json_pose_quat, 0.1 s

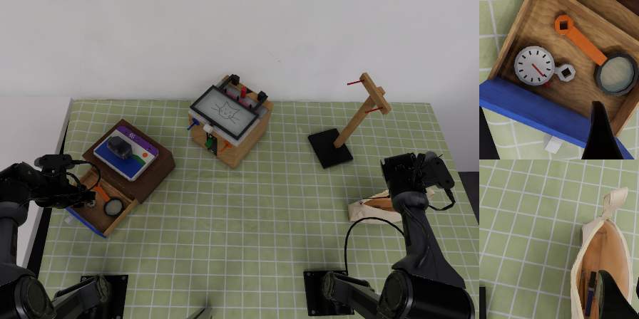R 226 -492 178, 9 -58 -81, -99 -15 0, 22. L 233 350 124, 26 -18 -95, -6 -98 17, 30. Camera -9 4 851, 44 -8 -90, -2 -100 7
{"right": {"position": [0.226, -0.492, 0.178], "rotation": [0.203, 0.722, -0.620, 0.233], "gripper": 0.022}, "left": {"position": [0.233, 0.350, 0.124], "rotation": [0.089, 0.987, -0.017, 0.131], "gripper": 0.030}}

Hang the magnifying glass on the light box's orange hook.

{"right": {"gripper": 0.024}, "left": {"position": [0.250, 0.347, 0.109], "rotation": [0.075, 0.977, 0.176, 0.094], "gripper": 0.029}}
